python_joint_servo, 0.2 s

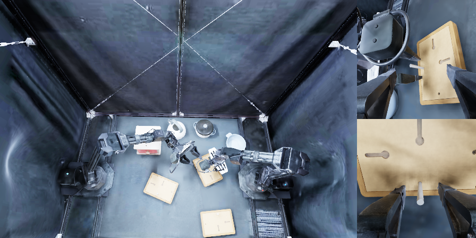R joints -21 -9 47 5 47 -49, 81 -223 41, -4 8 -100, 91 41 0, 40. L joints 27 31 1 97 -54 -9, 86 -106 124, -53 -75 -40, -26 59 -76, 64. Camera -215 15 1235, 45 -2 -89, 1 -100 2
right.servo_j([-0.369, -0.150, 0.821, 0.095, 0.816, -0.862])
right.gripper.move(0.040)
left.servo_j([0.468, 0.540, 0.023, 1.688, -0.942, -0.160])
left.gripper.move(0.064)

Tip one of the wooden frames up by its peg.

right.servo_j([-0.368, -0.150, 0.821, 0.093, 0.816, -0.862])
right.gripper.move(0.000)
